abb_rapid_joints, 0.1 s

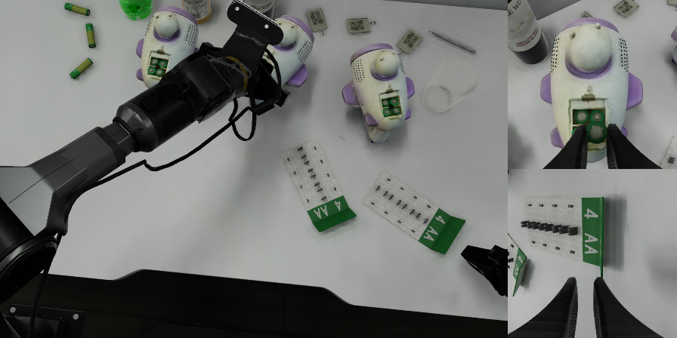R joints -55 95 -30 48 56 -64, 206 -373 76, 43 51 -74, -36 -66 -66, 10. L joints -38 115 -92 16 35 -21, 442 1 174, 54 -26 -80, -45 -89 -1, 13. Camera 101 -30 863, 25 3 -97, 12 -99 0
T_ROB_R: MoveAbsJ [-55.4,95.1,-30.4,47.8,55.6,-63.8], vmax, fine, tool0;
T_ROB_R: g_MoveTo 10.3;
T_ROB_L: MoveAbsJ [-38.2,114.8,-92.1,15.7,34.5,-20.9], vmax, fine, tool0;
T_ROB_L: g_MoveTo 12.5;

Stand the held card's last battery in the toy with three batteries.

T_ROB_R: MoveAbsJ [-55.3,94.0,-30.3,47.3,55.4,-62.9], vmax, fine, tool0;
T_ROB_R: g_MoveTo 9.9;
T_ROB_L: MoveAbsJ [-38.0,115.9,-90.2,15.5,32.8,-21.5], vmax, fine, tool0;
T_ROB_L: g_MoveTo 5.8;
